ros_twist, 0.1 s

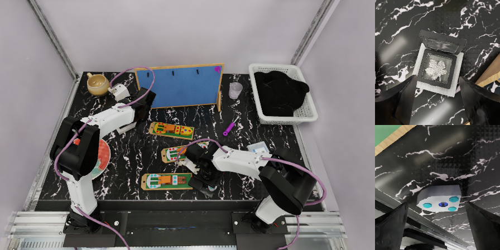R 141 -149 18, 0 -2 -100, 87 -49 1, 81. L 433 240 100, 56 64 -52, 75 -66 -2, 60. Camera -124 -21 889, 54 -2 -84, 0 -100 2

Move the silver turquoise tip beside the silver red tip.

right_twist: {linear: {x: 0.000, y: 0.000, z: 0.000}, angular: {x: 0.00, y: 0.00, z: 0.00}}
right_gripper: {position: 0.081}
left_twist: {linear: {x: 0.000, y: 0.000, z: 0.000}, angular: {x: 0.00, y: 0.00, z: 0.00}}
left_gripper: {position: 0.060}
